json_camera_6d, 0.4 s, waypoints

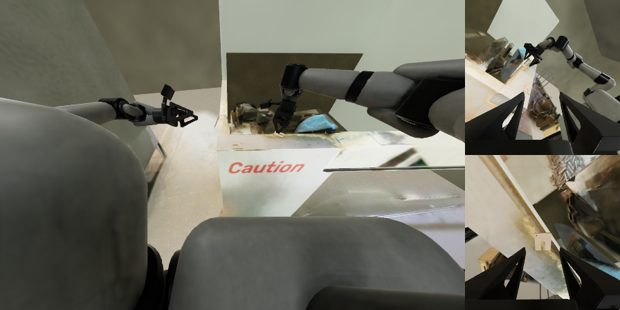R 221 -127 601, 0 67 75, 51 -64 57, 60. L -151 -148 492, 100 -1 2, 2 3 -100, 62. Base. Camera 388, 1 -69 -73
{"right": {"position": [0.221, -0.127, 0.601], "rotation": [-0.862, -0.377, 0.338, 0.507, -0.643, 0.574], "gripper": 0.060}, "left": {"position": [-0.151, -0.148, 0.492], "rotation": [-0.012, -0.999, -0.031, 0.017, 0.031, -0.999], "gripper": 0.062}, "base": [0.000, 0.000, 0.000]}

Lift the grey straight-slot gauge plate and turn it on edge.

{"right": {"position": [0.226, -0.102, 0.621], "rotation": [-0.860, -0.374, 0.347, 0.510, -0.636, 0.579], "gripper": 0.061}, "left": {"position": [-0.151, -0.148, 0.492], "rotation": [-0.013, -0.999, -0.032, 0.017, 0.032, -0.999], "gripper": 0.063}, "base": [0.000, 0.000, 0.000]}
